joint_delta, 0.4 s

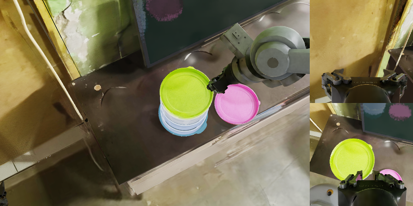R joints 71 20 -124 126 127 -40 34, 397 -277 261, 32 11 -94, 30 -95 0, 26. L joints 116 -43 -60 -125 -50 33 5, 419 346 228, 78 -21 -58, -26 -97 0, 102. Camera 108 32 1093, 34 -17 -92, -44 -90 0

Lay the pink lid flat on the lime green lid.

R627475340467419485414500
